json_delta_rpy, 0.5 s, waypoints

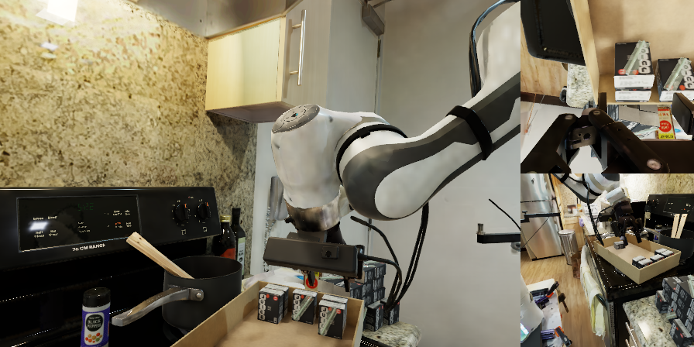R 482 -68 124, -3 -57 -82, 100 1 -4, 64. Camera 330 532 325, 46 -89 0, -89 -46 5

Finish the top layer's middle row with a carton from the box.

{"arm": {"position": {"x": -1.1, "y": 5.1, "z": -35.0}, "rotation": {"roll": -10.5, "pitch": -2.7, "yaw": 4.3}, "grip": 0.72}}
